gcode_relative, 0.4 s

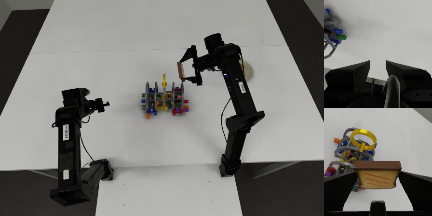R 386 -86 256, 25 71 -66, 88 11 46, 74. L 271 305 174, 64 -15 -75, -1 98 -20, 32. Camera -170 9 908, 49 0 -87, -3 -100 -2

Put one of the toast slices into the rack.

T1 G91 G1 X-45.5 Y30.4 Z-2.6 A7.1 B10.7 C0.8 S32.9
T2 G91 G1 X0.0 Y0.0 Z0.0 A0.0 B0.0 C0.0 S32.6
